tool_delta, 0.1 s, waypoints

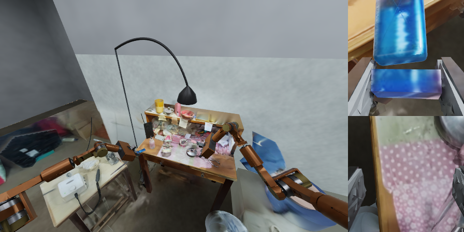R 190 636 533, -36 92 15, 39 1 92, 42. L -275 676 570, 54 73 42, 62 -1 -78, 26. Base. Camera 875, 0 52 85, 100 0 0

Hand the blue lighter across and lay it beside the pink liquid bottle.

R466535497497497506499 L493459522510500489474 B500500501
